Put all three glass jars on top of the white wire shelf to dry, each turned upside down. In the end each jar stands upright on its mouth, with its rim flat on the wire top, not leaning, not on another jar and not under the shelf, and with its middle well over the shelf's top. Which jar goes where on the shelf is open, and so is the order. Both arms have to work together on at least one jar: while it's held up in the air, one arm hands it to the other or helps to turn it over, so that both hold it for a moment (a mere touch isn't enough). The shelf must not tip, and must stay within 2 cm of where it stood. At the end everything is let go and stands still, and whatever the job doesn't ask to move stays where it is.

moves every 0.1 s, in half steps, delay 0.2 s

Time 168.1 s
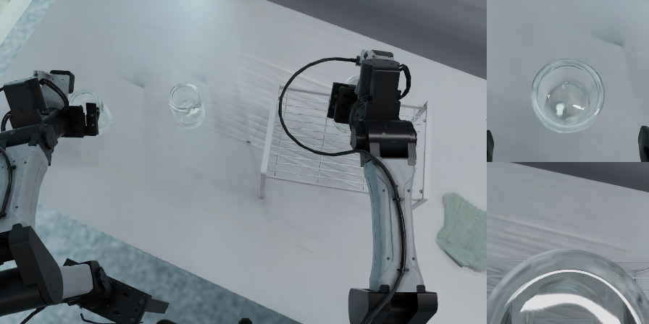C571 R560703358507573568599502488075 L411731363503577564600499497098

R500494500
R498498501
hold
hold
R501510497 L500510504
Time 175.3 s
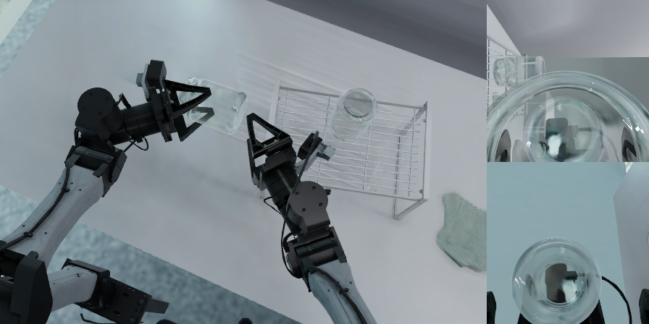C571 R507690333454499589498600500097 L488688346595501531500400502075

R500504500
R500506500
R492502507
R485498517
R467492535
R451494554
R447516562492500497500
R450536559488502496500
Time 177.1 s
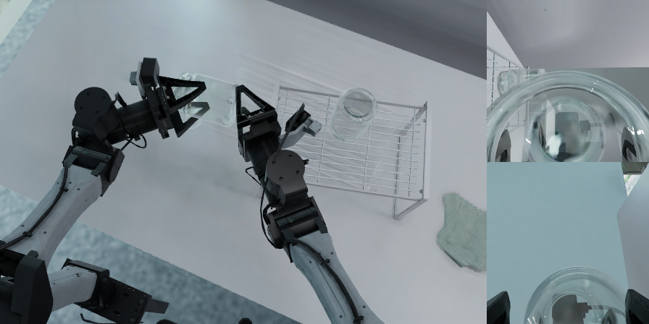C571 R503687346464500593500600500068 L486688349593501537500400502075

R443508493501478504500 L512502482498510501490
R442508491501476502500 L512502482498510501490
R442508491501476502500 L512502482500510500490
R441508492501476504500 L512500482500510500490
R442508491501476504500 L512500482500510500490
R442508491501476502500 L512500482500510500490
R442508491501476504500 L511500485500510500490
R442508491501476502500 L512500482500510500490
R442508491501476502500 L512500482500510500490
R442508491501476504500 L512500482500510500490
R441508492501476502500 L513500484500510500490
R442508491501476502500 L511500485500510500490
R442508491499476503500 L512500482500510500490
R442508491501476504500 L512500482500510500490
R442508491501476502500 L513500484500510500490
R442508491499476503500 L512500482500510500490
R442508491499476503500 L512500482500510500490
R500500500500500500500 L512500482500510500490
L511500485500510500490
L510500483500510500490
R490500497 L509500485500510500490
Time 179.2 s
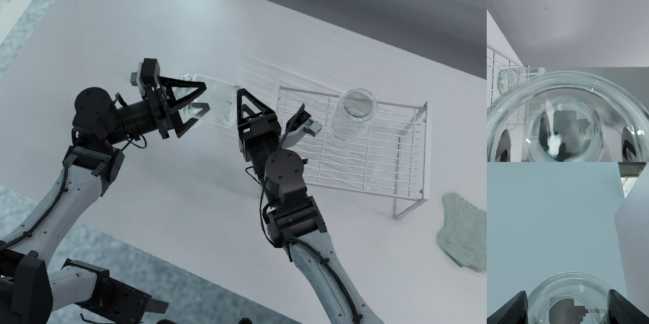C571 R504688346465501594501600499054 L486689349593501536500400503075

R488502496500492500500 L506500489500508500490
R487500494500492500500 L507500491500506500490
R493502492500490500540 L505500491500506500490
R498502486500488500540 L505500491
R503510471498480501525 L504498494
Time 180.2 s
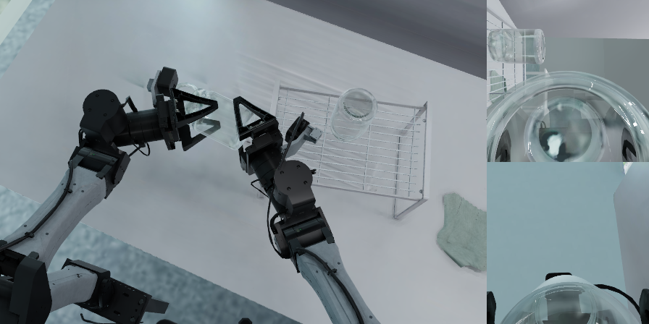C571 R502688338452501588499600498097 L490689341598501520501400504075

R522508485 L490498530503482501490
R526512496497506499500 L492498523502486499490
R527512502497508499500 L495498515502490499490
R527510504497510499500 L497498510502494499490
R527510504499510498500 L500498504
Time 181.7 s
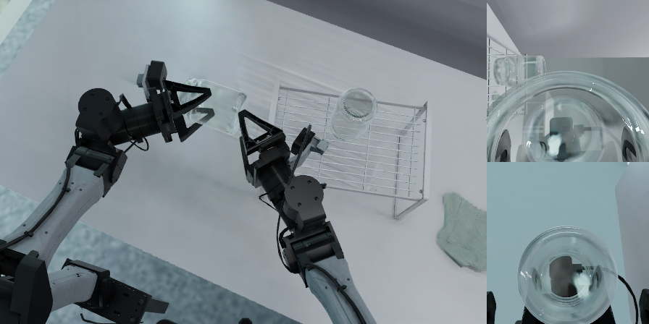C571 R504688334451500587498600499097 L488688346595501531500400502075

R490502508
R480502519
R469502530
R460502544
R451506550
R451510545
R458512541
R466512533
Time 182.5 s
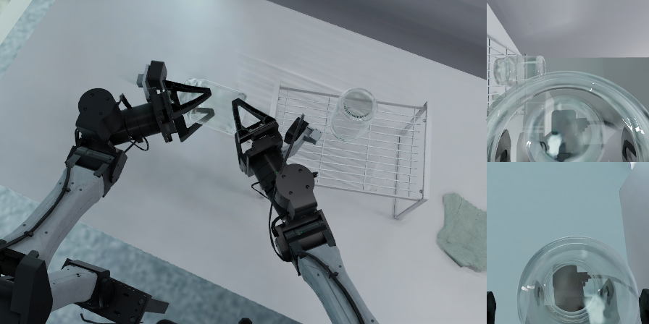C571 R500687339452499587498600501097 L488688346595501531500400502075

R468514528
R473518519
R478518515
R483518511
R483518511
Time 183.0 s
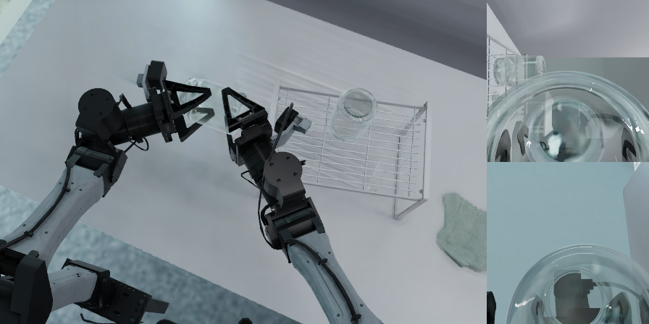C571 R497686343452498588498600501097 L488688346595501531500400502075

R483520511495498498460
R483518511495498498460
R484504509500498500475 L500504500
R489498504502498499479 L503502497
R492498501502500499479 L503502497
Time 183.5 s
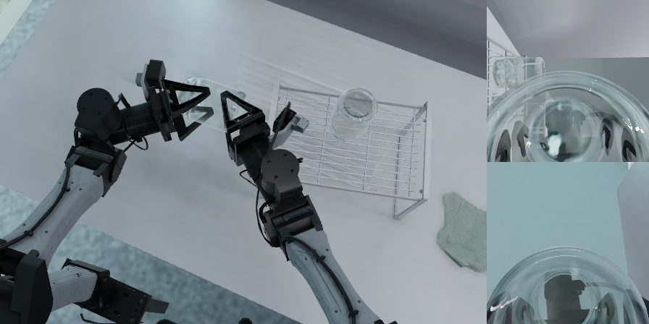C571 R496689344452501587499600498075 L488688347595500531500400501075

R494498500502500499479 L505502496
R494498500 L505502496
R494498500 L505502496
R496498500 L504502494
R495498498 L506502493
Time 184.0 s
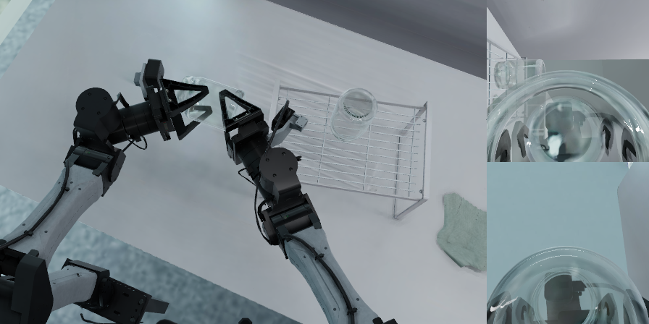C571 R496689345452501588499600498075 L487688347595501532500400502075

R495498498 L506502493
R495498498 L504502494
R495498498 L504500494
R497498497 L504500494
R497498497 L504500494
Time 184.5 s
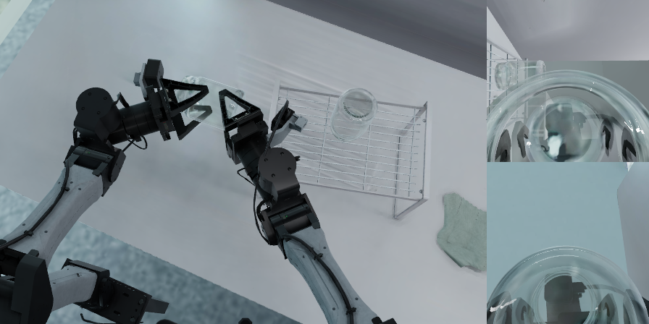C571 R496689345453501588499600498075 L487688347594501533500400502075

R497498497 L504500494
R497498497 L504500494
R497498499 L504500494
L504500494
L502500495498504501524
R497498499 L501500493498504501524
R513492488 L481500497500502500519
R540478482 L448494515502492499500
R566468456499500492490 L417496518506494504500
R593454430495502483490 L388500528508490510500
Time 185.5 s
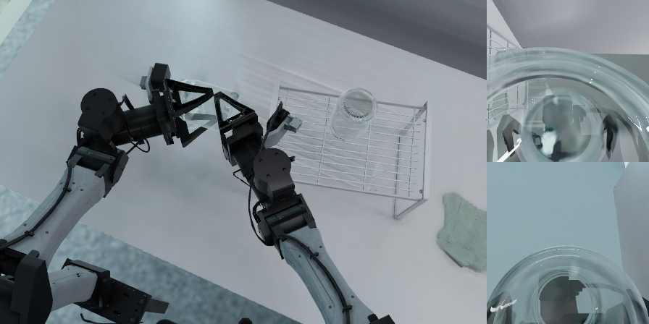C571 R493691345451502587501600498075 L489689344596502527501400505098

R619448422490504465490 L395504534515490520500
R629458424487506451490 L421504528519492527500
R624486433481504441490 L446516522521496535500
R615514438474500435490 L453536521518496540500
R618524446471498434490 L449560534518492551500
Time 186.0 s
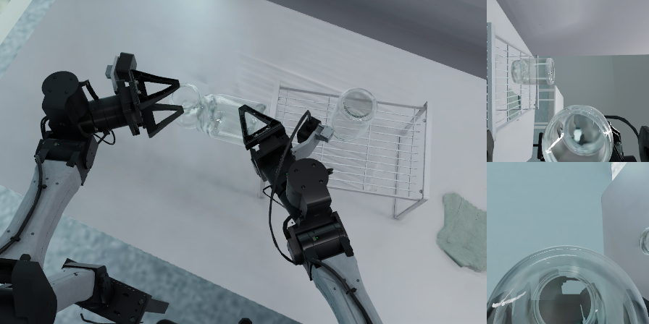C571 R510683333452515587522597495075 L474686348596509528510401497098

R623526446473498433490 L449582544517490558500
R625524447473498433490 L454602551519488568500
R624520448476498434490 L454612553521488573500
R623520452476498434490 L460612551525488578500
R624528461475498432490 L464610551527490582500
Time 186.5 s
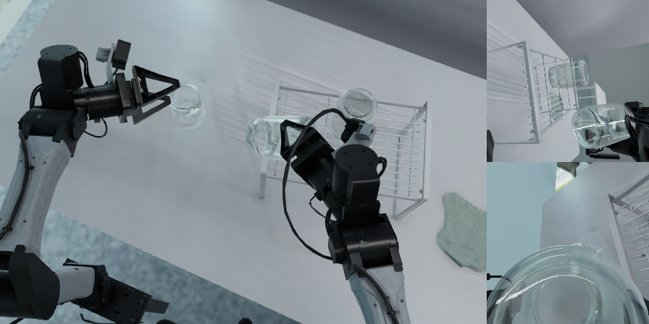C571 R531687328464545582560578483075 L470693354589532531538409483098

R628540470472500431490 L469608551529490583500
R631550477470502432490 L467604557529488583500
R631556482469504433490 L463602558531486582500
R631550484470504432490 L460598561532486584500
R632544490472504431490 L457596560534486583500
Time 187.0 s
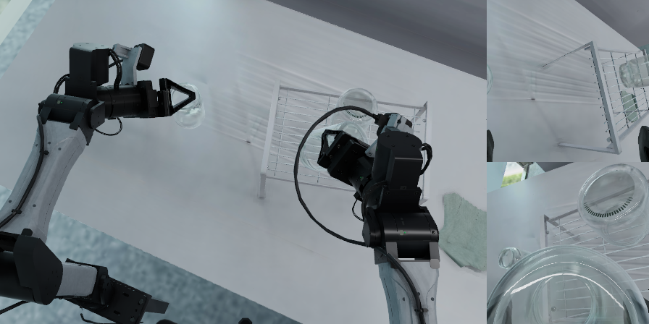C571 R551691327484565574586546479075 L472708358570560538571438468098

R636540495475504432490 L454598562534484583500
R636538499480506445490 L448596558533484577500
R630538502484506461490 L441596552529484572500
R605532499491508478490 L434586546523484558500
R580520500497506488490 L432574540519484546500
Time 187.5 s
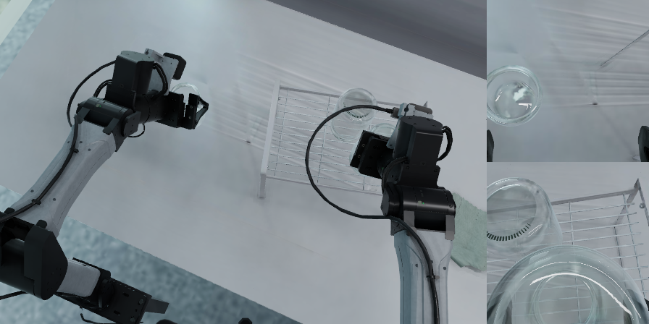C571 R572701330508576565597509478075 L473722363542575551589478460098

R549504498501506493490 L441552535515486531500
R531498492503506497490 L450536531511488522500
R522500489500508500490 L458526525507490517500
R520504485499508503490 L461526522503490514500
R519506484499510503490 L462528518502490514500
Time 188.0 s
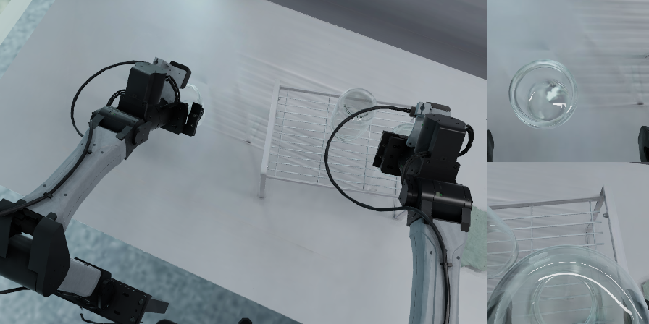C571 R580703332513575565598502478075 L470728365531576557591493460098

R522504485499510503490 L464528517501490513500
R516504485499508503490 L468526513500490511500
R514500486499508503490 L475518508500492506500
R508496488501506502490 L483508507501494504500
R503492490 L493500503
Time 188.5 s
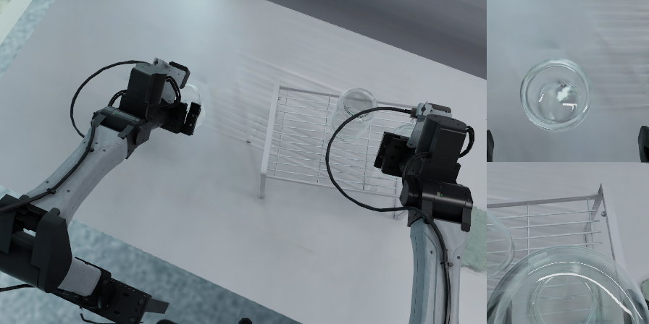C571 R581704331513576564597502477075 L466731367525577558593499463098

R500490494
R500486496
R500488496
R501492497
hold
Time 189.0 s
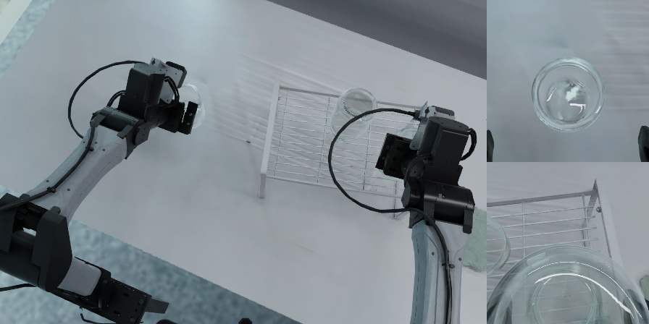C571 R581704330514576564597503475075 L466731368523577560593500464098

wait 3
R501514502 L504508505
R499524503 L506518509
R499530503 L511544522
R500526504 L515566531
R501514508 L516578541
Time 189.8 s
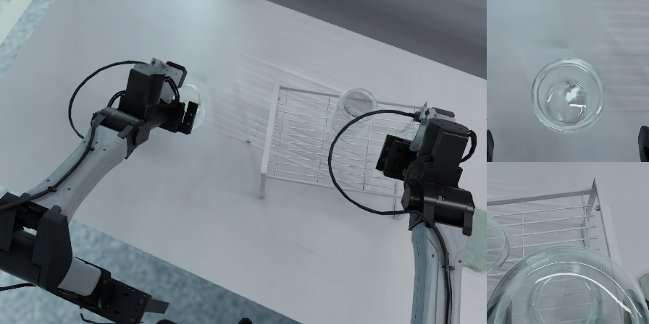C571 R581705330514576563597503475075 L466732368523577560593500464098

R500506511506500498490 L521576546
R499504509 L518554545
R500504504 L516538541506500498500
R497504503502498499523 L515522533507500497500
R497504503502498499523 L515514531507500497500
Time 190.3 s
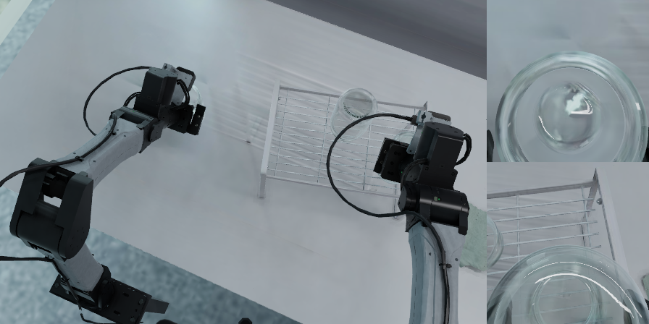C571 R582709330515576563597503474075 L468749374522579557593500464098

R496504501500498500519 L512504525506500498500
R495512498 L509498518
R493508488494498502500 L509492516504500499460
R491496478494498502500 L509488516505500496460
R472480457496498506500 L508488514505500496475
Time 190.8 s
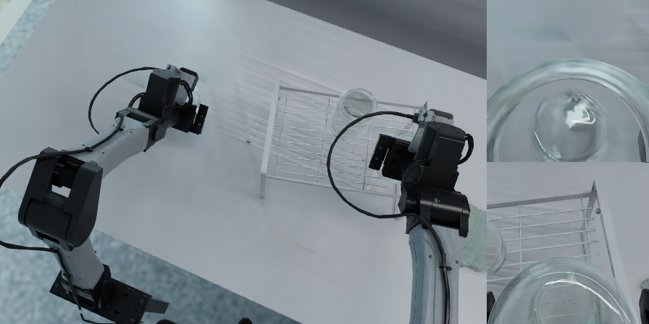C571 R582706331515574566597503475097 L469752376522579558593500464089

R452464440497498510500 L508490514504500499480
R442472441502500527500 L508468514504502499480
R441486455505500545500 L507448512504500499480
R442510469506500558500 L524404495501500493490
R442522480507500566500 L540368477501500487490
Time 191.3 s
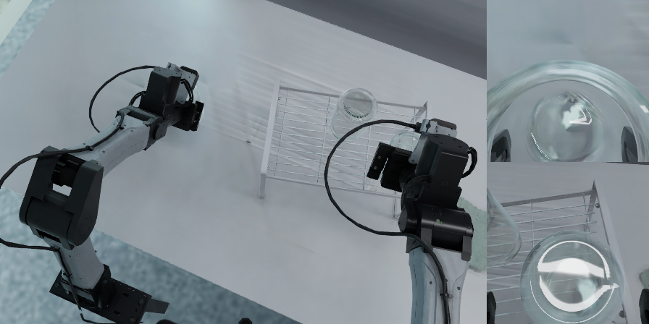C571 R577698323511571570596511474097 L469751377522579557593500464075

R445518486511500569500 L552342458495500465490
R443502493517500569500 L564326444489502446490
R442488500521500569500 L564334435480502430490
R441482502523498568500 L566352428472502425490
R442478506523498568500 L566364422467504423490
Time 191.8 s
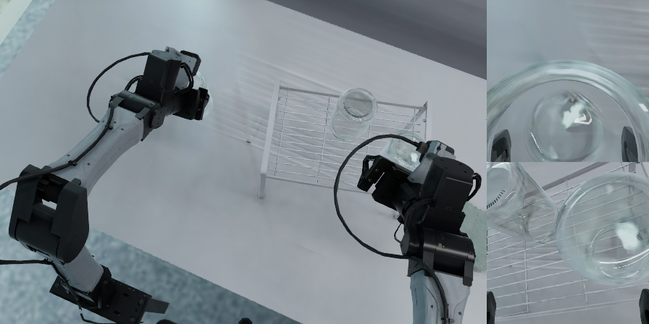C571 R569702318489567573586544473097 L476732374533577555593485465075

R442476506523498568500 L563364421467502423490
R443472508523498568500 L564354418470502419490
R445468507525498568500 L568344417473504416490
R449464508525498568500 L573340413475504415490
R450460509527498567500 L580346410476506415490
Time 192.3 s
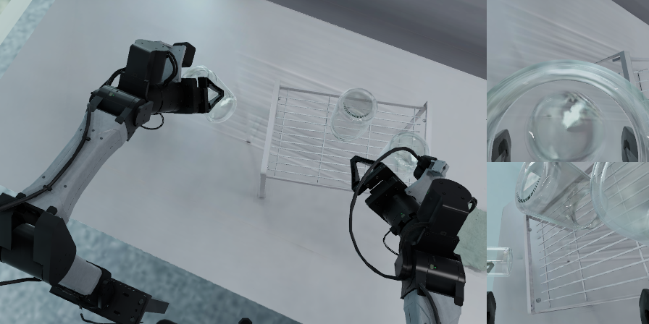C571 R559702317466547582558579479097 L487710362565564541575438477075

R450454509527498567500 L589364404476506415490
R452450509529498566500 L596378396474508414490
R452444509529498566500 L600400401476508415490
R451440507531498565500 L602410409479506416490
R443430508525498552500 L596428422486504424490
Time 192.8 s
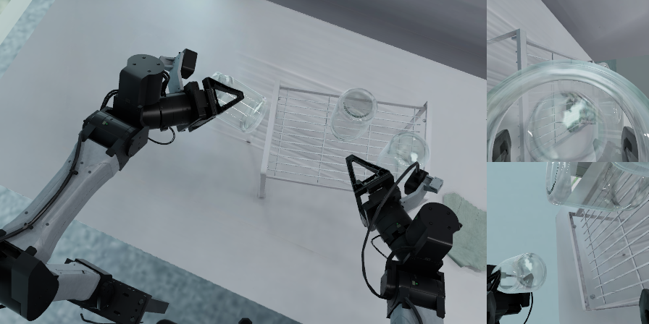C571 R552700317457521588521597487097 L502694346587536533540409495075

R436422506521498537500 L587436437493500429490
R445426509515500522500 L565438457501494444490
R461442511512502513500 L550444473508492456490
R484460515507504506500 L527448491511492468490
R495470515505504502500 L510452498512494476490
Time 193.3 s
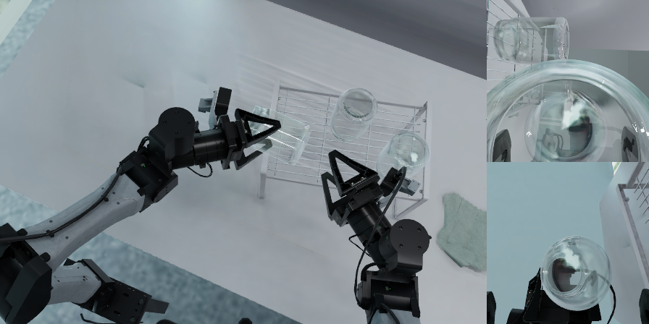C571 R540692317452502588499600497097 L519695332595513527512401507075

R501476513505504502500 L500456500510496483490
R500484511 L497460497509498485490
R497486510 L497466493508500488490
R495486509 L497468493511500489490
R497488508 L497470493509500490490
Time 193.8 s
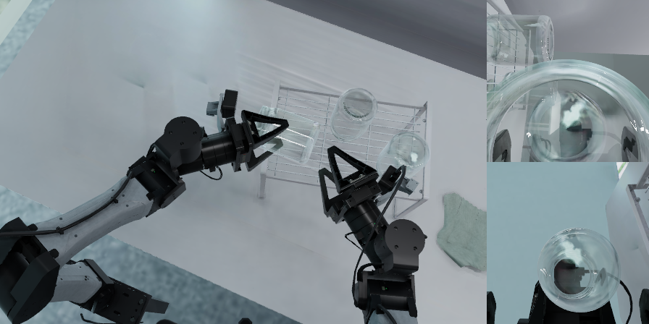C571 R540690318454501589497600498097 L521693333595507530506400507075

R499492507 L497476493508500493490
R500500504 L496480495507500495490
R499506503 L496484495
R501504502 L496488495
L499492496
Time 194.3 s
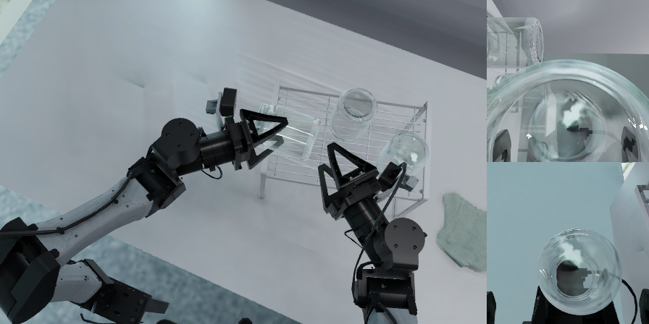C571 R540688319454499589497600500097 L521691333595503531502400504075

L499496498
hold
hold
L500504500
L500504500
hold
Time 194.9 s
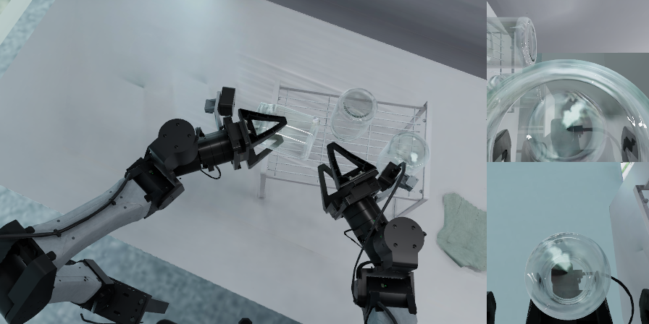C571 R540688319454499589497600500097 L520689333595502531501400502075

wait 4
R494502507
R490502513
R479502528
R470502538
R460500546
R459498549
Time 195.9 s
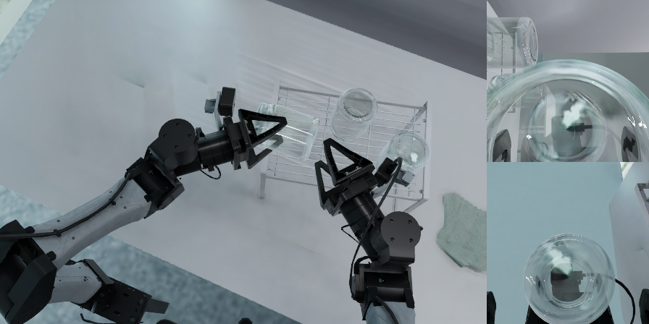C571 R538689322453500588497600499097 L520689333595502531502400502075

R463494543
R471492535504506499500
R481492527504506499500
R486494523
R493498516
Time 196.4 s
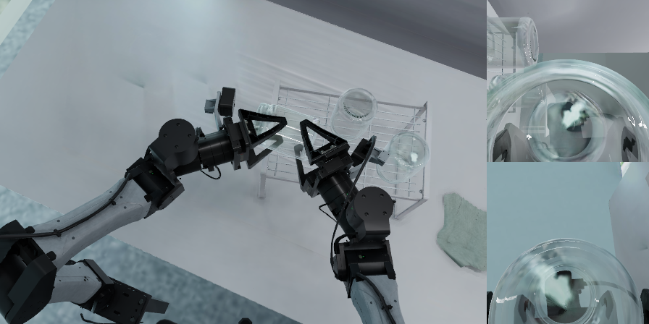C571 R529689330452501588498600498097 L520689333595502531502400502075

R499502507
R501500504
hold
R501498502502502499460
R501498502502502499460
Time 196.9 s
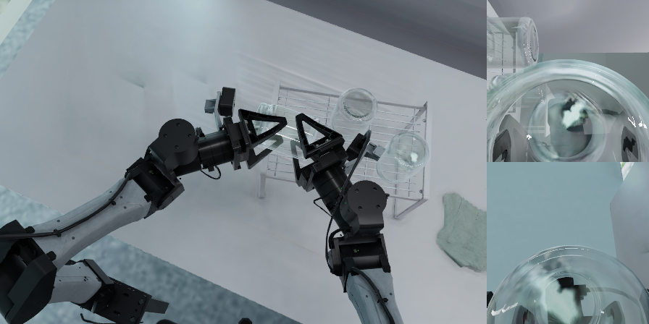C571 R528689332453501588498600498097 L520689333595502531502400502075

R498500501502500499476
R498496501504500499479
R500496500504500500479
R500496500504500499479
hold
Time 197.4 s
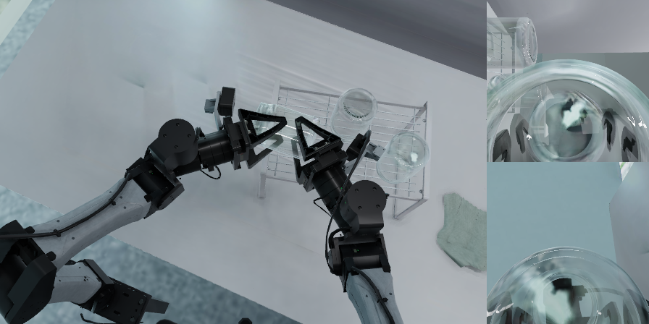C571 R528689332454501589498600498075 L520689333595502531501400502075

hold
hold
hold
L500502500498500501524
L500502500498500501524
L489504500498500501519
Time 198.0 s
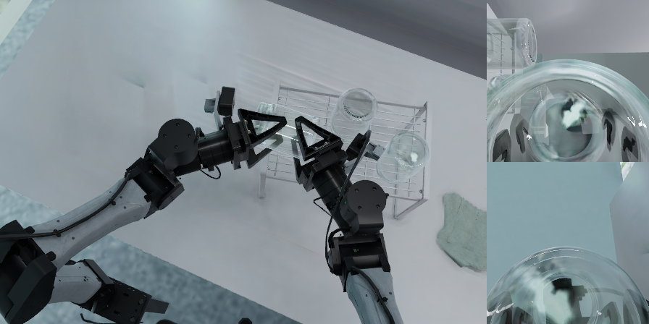C571 R528689333454501589498600498075 L520689333595502531501400501079

R499496498 L479506502
R510496494 L457508500
R523498488 L435514505
R525506492497498493490 L418518505494502502500
R523508497496496480490 L410520502493504503500
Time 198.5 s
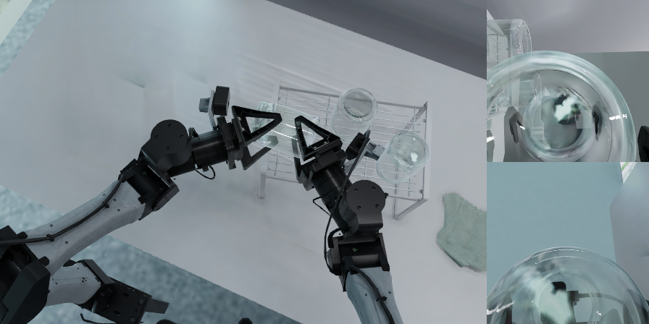C571 R528690333454500589499600499075 L515686333595499532499400500097

R514506498494492468490 L419522498493506505500
R504504499491488461490 L432524493491508506500
R500494500492488458490 L455528490490510506500
R500498500491488456490 L467534492488508507500
R504512499488488455490 L484534493488508507500
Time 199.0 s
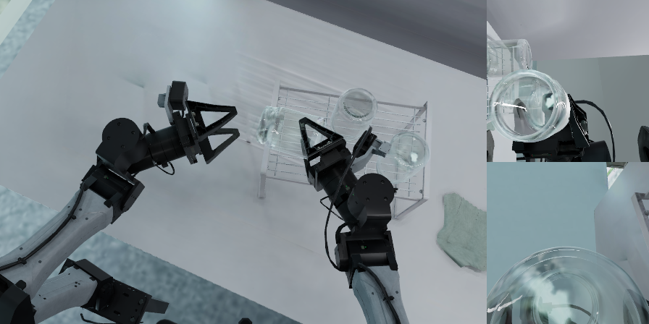C571 R531691334453510588517599498075 L498684334594497534498400497098

R504520499484488455490 L494534496488506507500
R504526500481488454490 L499530496490504506500
R504526499481490454490 L498530501489502504500
R506526498483490453490 L498528501489502504500
R507526495483492453490 L498528501491502504500
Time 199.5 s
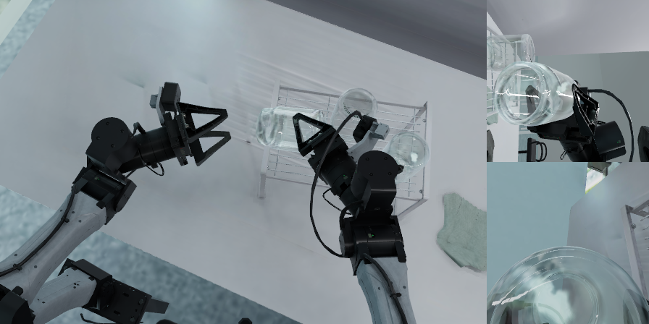C571 R531690335452526584544590497075 L496685333595498531499400498098

R507526495483492453490 L499524503491502506500
R504524494483492453490 L499518503493500503500
R501522493481490454490 L500512504
R503522492481490452490 L501506504
R505522491481492452490 L501506504
